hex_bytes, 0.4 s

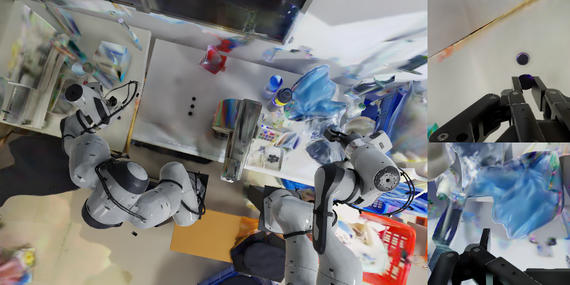R 486 967 120, 8 87 48, -98 0 18, 88. L -490 1232 245, 1 100 -1, -65 0 -76, 18. Camera 1326, 0 100 8, 100 0 0

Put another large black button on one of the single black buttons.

800800800800800800000A8647B85D886799AC7FFD
